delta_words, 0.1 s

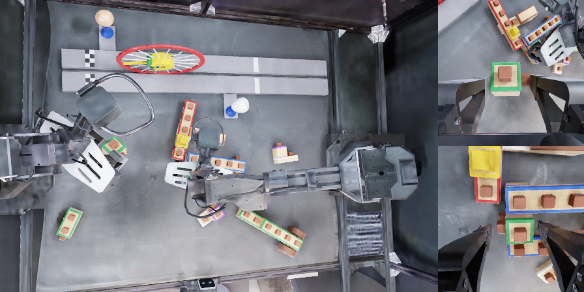R 151 812 -8, 2 99 17, 99 1 -14, 54. L -28 629 32, 56 82 11, 66 -36 -66, 42. Camera 870, 27 96 7, 96 -27 0

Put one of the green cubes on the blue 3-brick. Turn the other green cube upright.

R right 6 up 22 near 3 ccw 1 tipright 1 open 1 L right 36 down 32 near 35 tipaway 8 cw 9 tipleft 3 close 42
